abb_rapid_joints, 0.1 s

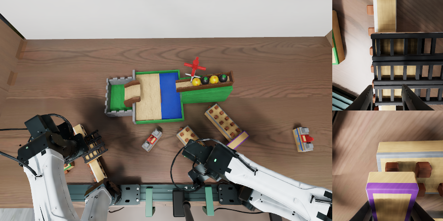R joints 58 74 41 -62 11 -70, 117 -129 77, 11 -18 -98, 80 61 -2, 31. L joints 34 63 45 -62 0 4, 158 362 132, 14 10 -99, 52 -86 -1, 29. Camera 60 37 806, 34 2 -94, 0 -100 -2
T_ROB_R: MoveAbsJ [57.8,74.2,40.8,-61.9,11.1,-70.0], vmax, fine, tool0;
T_ROB_R: g_MoveTo 31.1;
T_ROB_L: MoveAbsJ [34.1,63.1,45.1,-62.1,-0.5,4.3], vmax, fine, tool0;
T_ROB_L: g_MoveTo 28.6;

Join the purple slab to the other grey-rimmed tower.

T_ROB_R: MoveAbsJ [58.3,73.9,40.7,-62.0,14.2,-70.8], vmax, fine, tool0;
T_ROB_R: g_MoveTo 17.9;
T_ROB_L: g_MoveTo 27.8;
